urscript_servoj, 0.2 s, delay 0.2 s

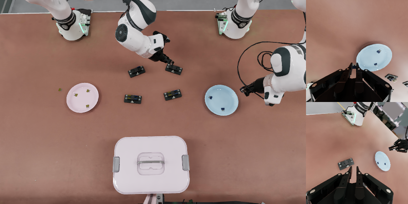R joints 27 27 35 -118 46 165 -126, 314 95 146, -12 60 -79, 68 63 38, 18. L joints -8 13 8 -130 -19 125 -24, 452 485 95, -27 -24 -93, 62 -79 2, 16. Camera 869 28 1034, -35 -3 -94, -1 100 -2
servoj([0.4787, 0.4754, 0.6080, -2.0561, 0.7964, 2.8851, -2.1916]) # right
rq_move(203) # right
servoj([-0.1360, 0.2350, 0.1449, -2.2738, -0.3283, 2.1854, -0.4174]) # left
rq_move(208) # left

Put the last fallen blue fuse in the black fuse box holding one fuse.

servoj([-0.1659, 0.2193, 0.0990, -2.2595, -0.4061, 2.0798, -0.4949]) # left
rq_move(255) # left
